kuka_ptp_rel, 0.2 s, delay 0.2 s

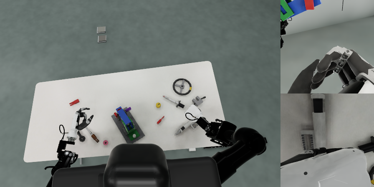R joints 67 -57 -35 93 -117 -15 -17, 366 -356 53, 3 -5 -100, 83 56 -1, 0, tips -37 136 215, -32 151 202, -40 120 159, -60 125 150, -80 130 142. L joints 15 34 -71 -98 60 10 -23, 383 238 221, 45 -84 30, 88 48 3, 39, tips 36 118 224, 31 172 207, 41 123 159, 61 128 151, 82 135 145. Camera 22 -29 1224, 41 -1 -91, -6 -100 -2

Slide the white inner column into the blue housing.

R: PTP_REL {A1 0.01, A2 -0.77, A3 -0.53, A4 0.56, A5 -0.46, A6 -0.41, A7 0.32}
L: GRIP(44.0)
